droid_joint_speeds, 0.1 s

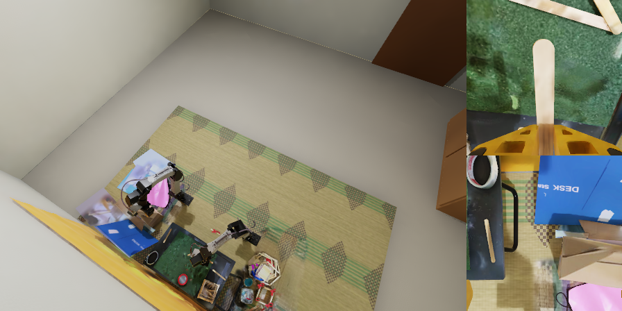R joints -13 76 97 -83 -6 -11, 272 -351 308, 48 1 -88, 0 -100 -1, 94. L joints -29 100 75 -57 -1 50, 306 146 89, 13 -5 -99, -97 -19 -12, 8. Camera 327 378 1814, -42 -24 -87, -49 87 0

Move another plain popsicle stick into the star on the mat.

[0.00, 0.00, 0.00, 0.00, 0.00, 0.00, 0.00, -0.27, 0.46, 0.58, -0.26, 0.02, -0.32, 1.00]
